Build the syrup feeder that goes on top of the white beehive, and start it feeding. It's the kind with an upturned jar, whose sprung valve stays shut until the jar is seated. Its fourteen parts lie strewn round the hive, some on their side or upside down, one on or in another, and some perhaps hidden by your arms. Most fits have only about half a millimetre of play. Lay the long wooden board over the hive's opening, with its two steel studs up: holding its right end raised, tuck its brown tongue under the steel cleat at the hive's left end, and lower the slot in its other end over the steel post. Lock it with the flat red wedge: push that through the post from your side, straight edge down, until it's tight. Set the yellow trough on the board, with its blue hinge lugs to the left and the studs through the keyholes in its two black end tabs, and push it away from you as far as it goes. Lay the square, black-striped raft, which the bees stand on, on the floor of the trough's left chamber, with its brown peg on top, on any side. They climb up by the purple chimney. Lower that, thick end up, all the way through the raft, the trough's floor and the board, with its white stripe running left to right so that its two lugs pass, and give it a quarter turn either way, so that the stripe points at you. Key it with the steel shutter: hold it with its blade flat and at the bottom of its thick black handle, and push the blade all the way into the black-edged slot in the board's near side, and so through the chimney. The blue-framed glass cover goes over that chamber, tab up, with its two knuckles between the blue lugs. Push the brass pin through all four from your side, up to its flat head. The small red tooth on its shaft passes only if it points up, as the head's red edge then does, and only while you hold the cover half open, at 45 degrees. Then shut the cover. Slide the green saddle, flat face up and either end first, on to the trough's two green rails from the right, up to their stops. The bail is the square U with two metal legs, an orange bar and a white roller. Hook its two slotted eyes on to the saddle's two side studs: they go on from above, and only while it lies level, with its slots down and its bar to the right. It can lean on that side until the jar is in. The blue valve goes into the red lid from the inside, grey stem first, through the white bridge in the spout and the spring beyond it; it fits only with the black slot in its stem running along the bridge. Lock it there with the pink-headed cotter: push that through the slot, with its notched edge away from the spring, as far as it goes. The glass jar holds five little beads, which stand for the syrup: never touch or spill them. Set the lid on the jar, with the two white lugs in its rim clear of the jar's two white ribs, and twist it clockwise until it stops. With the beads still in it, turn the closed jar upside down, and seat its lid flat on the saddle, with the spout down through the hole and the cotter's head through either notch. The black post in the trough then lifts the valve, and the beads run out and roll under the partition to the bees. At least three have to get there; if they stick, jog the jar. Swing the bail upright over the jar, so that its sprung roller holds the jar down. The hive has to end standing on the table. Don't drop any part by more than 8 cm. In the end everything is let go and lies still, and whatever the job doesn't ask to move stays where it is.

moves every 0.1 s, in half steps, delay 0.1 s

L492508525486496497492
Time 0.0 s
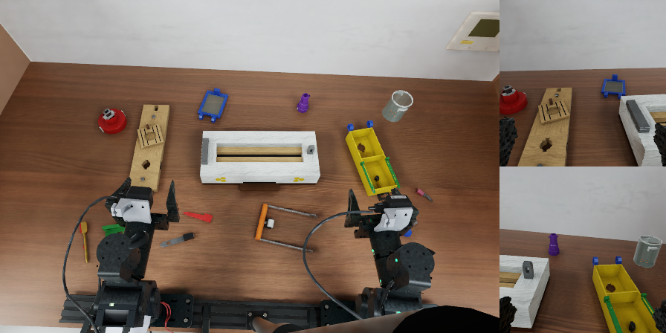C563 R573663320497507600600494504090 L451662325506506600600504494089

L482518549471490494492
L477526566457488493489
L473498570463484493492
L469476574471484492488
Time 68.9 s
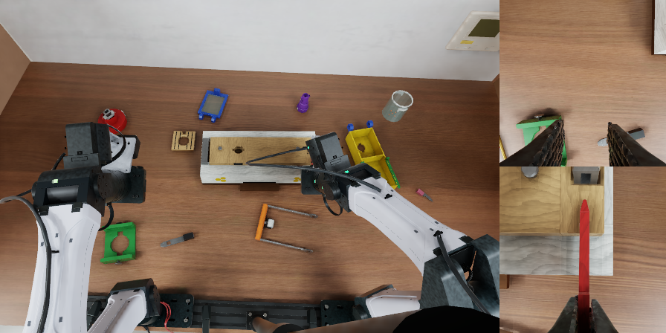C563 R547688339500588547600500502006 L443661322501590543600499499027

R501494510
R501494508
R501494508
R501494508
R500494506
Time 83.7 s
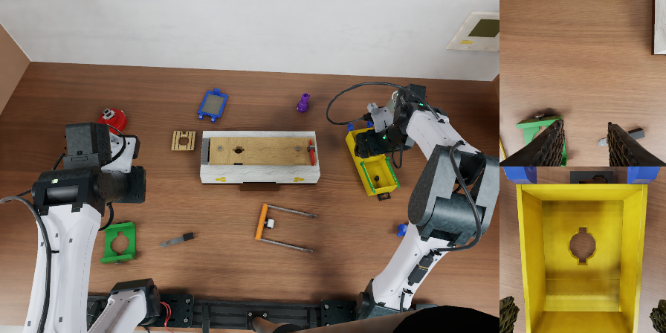C563 R592698366494596526598500521086 L443661322501590543600499499027

R494518502
R494520502
R494520502
R494514502
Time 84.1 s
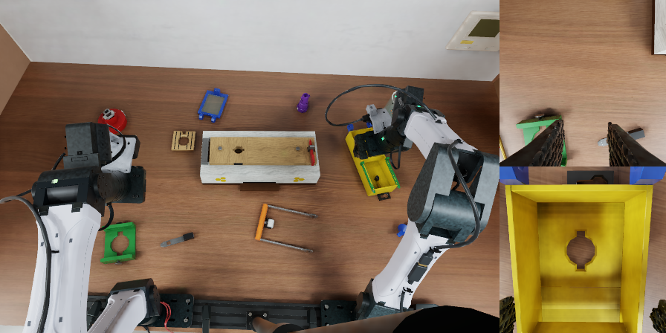C563 R592701367494596526598500521086 L443661322501590543600499499027

R494514502
R494514502
R494512502
R492508499
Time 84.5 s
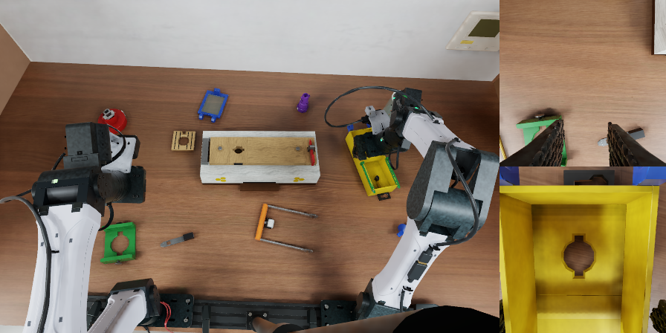C563 R592703368494596526598500521086 L443661322501590543600499499027

R492504501
R492502501
R492500501
R494500500
R494500500
R494500500
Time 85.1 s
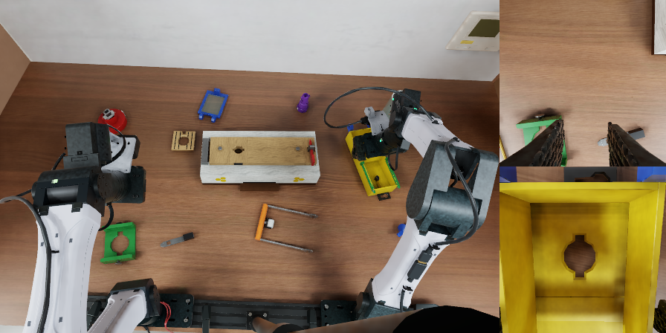C563 R592703368494596526598500521086 L443661322501590543600499499027

R496500500
hold
hold
hold
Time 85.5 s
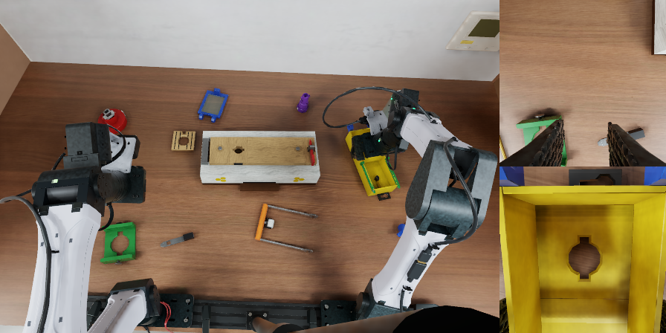C563 R591703368494596526598501521086 L443661322501590543600499499027

R502500500498498498460
R502500500498498498460
R502500500500498498460
R502500500500498498460
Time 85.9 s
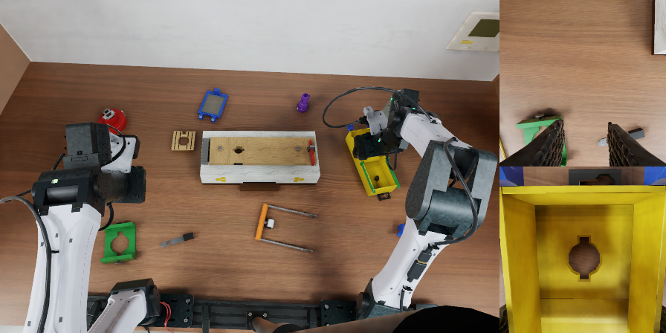C563 R591704368494596526598501520073 L443661322501590543600499499027

R500500500500498498460
R500476500
R500454500
R500430504
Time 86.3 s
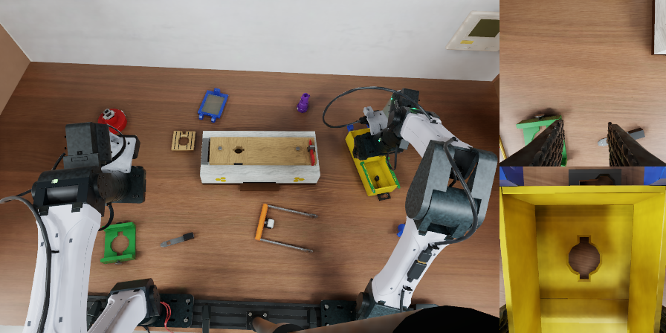C563 R591703367494597524598501520073 L443661322501590543600499499027

R503412512508498499490
R506418522514498497490
R508426531520498497490
R506434530520498497490
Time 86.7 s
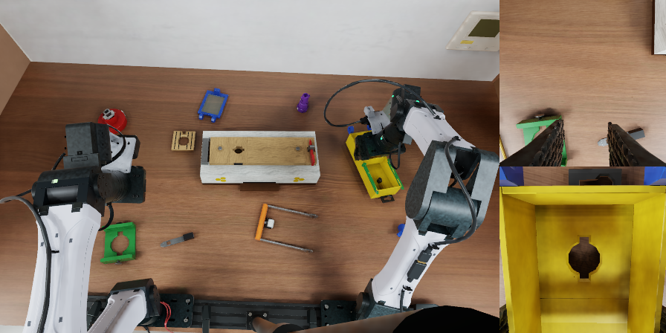C563 R591700364493598517598504520073 L443661322501590543600499499027

R506438526518498497490
R506438526518500497490
R506438526518500497490
R506444522516500497490
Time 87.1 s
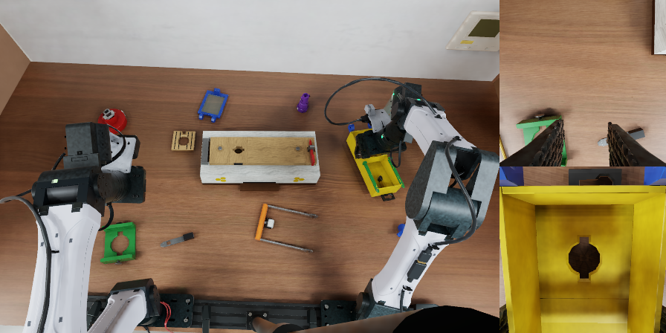C563 R591698365493598519598503521073 L443661322501590543600499499027

R503460516512500497490
R502482506
hold
R500506498
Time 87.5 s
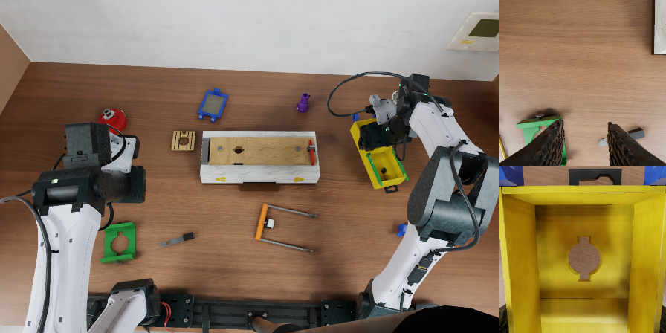C563 R591692368495596526598500521073 L443661322501590543600499499027

R500506498
R500506498
R500506498
R500506498
R500506498
R500506498
R500504498
R500506498
R478486496498490502490 L512504527
R455466491498480502490 L522508555
R435448493500472502490 L530512578
R450444508508476501490 L522508557
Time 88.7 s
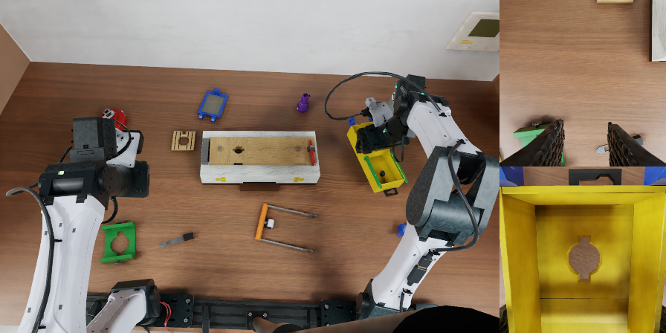C563 R588692365493598520597502525073 L444662327501590543600499498027

R449434512512476501490 L520502559
R444436506510474501490 L523498569
R430434501508468501490 L530500586
R446446506510474503490 L522506559
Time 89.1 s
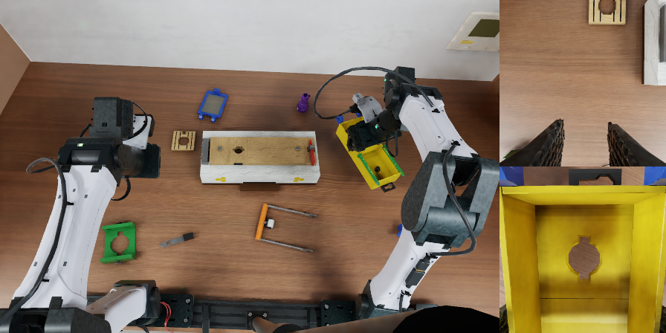C563 R579685364491598519593501538073 L448663338501591542600499498027

R448448506510474503490 L522504561
R444450502508474503490 L525500570
R430446499506468504490 L530502586
R444452502508474505490 L522506561
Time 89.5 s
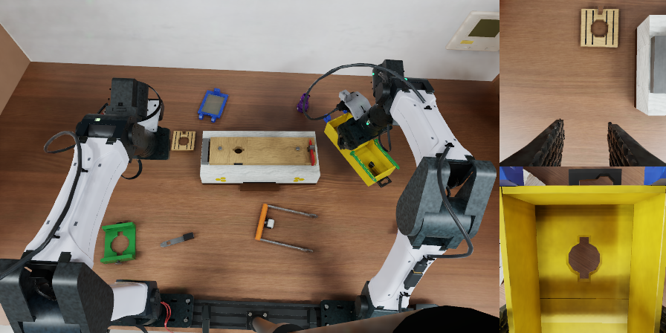C563 R571680364488598518586501550073 L451664349501591542600499498027

R440452502510472505490 L514504533
R432452497508468503490 L507498514
R428454497506468504490 L507496512
R420452498508464505490 L507498512
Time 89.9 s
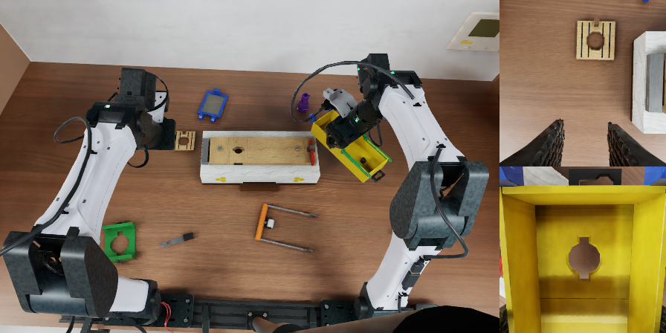C563 R562676363485597517578501563073 L453665353501591541600499499027

R417456496506464506490 L507498512
R427466495504468506490 L507500508
R421472496504464506490 L504502504
R419482494502462506490
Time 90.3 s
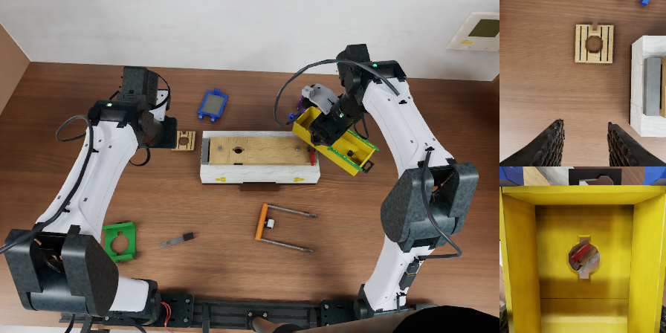C563 R550669362482597516565500576073 L454664354501591542600500499027

R427490495500466504490
R421500496496464504490
R417510494494462502490
R428512497496468502490
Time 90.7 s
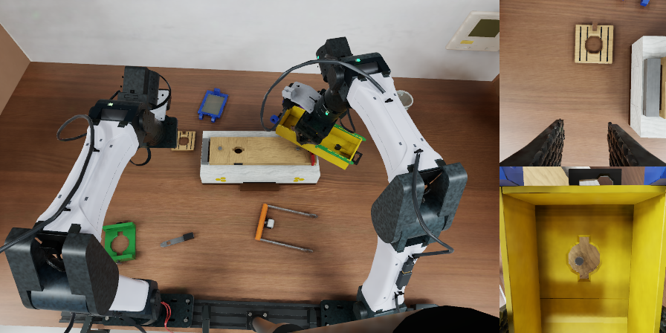C563 R538665360479597514551498586073 L454664354501591542600500499027

R421514494496464504490
R419514492496462504490
R427516493496468504490
R421522492494464504490
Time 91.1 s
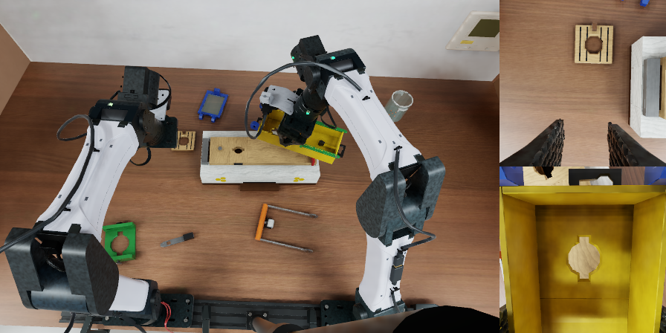C563 R527665359476597511534498594073 L454664354501591542600500499027

R417526490494462502490
R427526493496466502490
R429534491494468502490
R439536492494472502490
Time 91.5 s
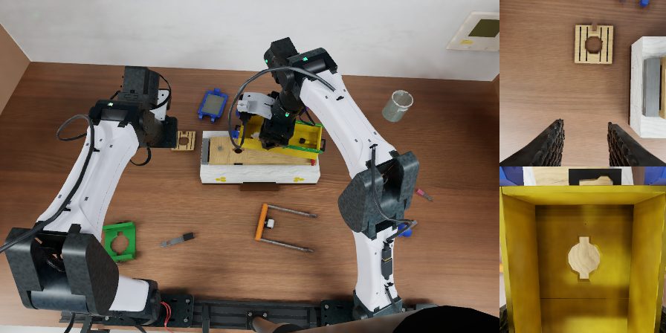C563 R515667358475597506516498599073 L454664354501591542600500499027

R444536496494476502490
R449536492494478502490
R459530493494482502490
R472532496494488504490
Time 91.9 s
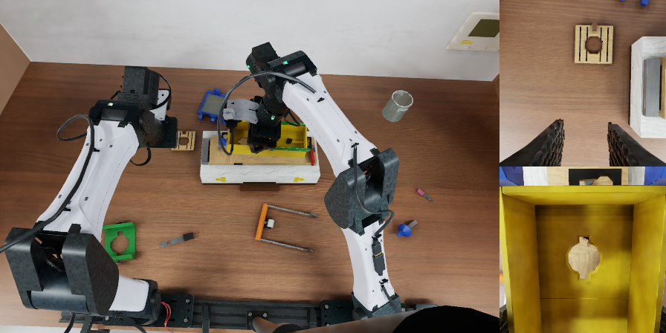C563 R507670357475597503505499600073 L454664354501591542600500499027

R480534497496492504490
R486536499494494502490
R491542491490496501490
R489542489490496501490
